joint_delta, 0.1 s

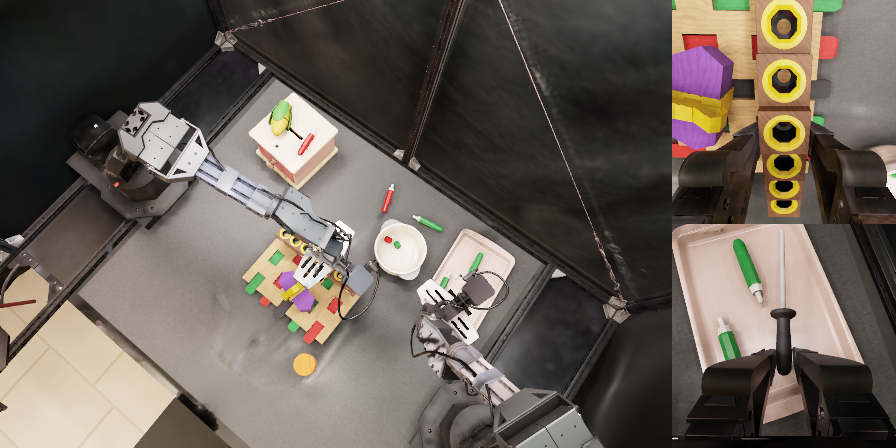R joints -23 -1 56 -54 45 124, 206 -294 42, 55 -16 -82, -26 -97 1, 12. L joints 10 30 -12 1 71 11, 90 -11 78, 0 -2 -100, 100 -1 0, 32. Camera -63 -174 1107, 22 18 -96, 61 -79 -1

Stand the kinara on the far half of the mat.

R500500500500500500488 L496516501512490497468
